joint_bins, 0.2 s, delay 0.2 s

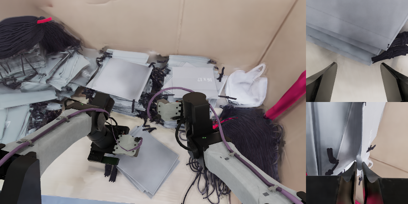R joints 21 101 58 12 17 -81, 479 -133 139, 87 2 -50, 50 4 87, 9. L joints -9 107 68 -51 15 90, 318 171 23, -5 -26 -96, -99 15 2, 77. Camera 110 -7 705, 52 5 -85, 9 -100 0

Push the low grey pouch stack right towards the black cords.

128 128 128 128 128 128 0 128 128 128 128 128 128 228
